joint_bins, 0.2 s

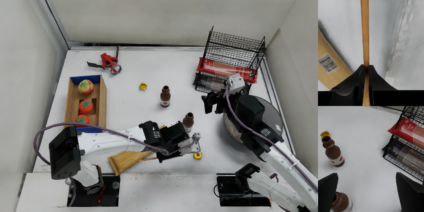R joints 31 46 42 -7 10 2, 286 -165 262, 92 35 -21, 35 -93 1, 79. L joints -72 87 65 -47 2 10, 97 9 98, 6 -36 -93, -99 -14 -1, 6. Camera -155 46 951, 49 -1 -87, 0 -100 1

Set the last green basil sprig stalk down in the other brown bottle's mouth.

128 128 128 128 128 128 232 127 132 126 132 128 129 0
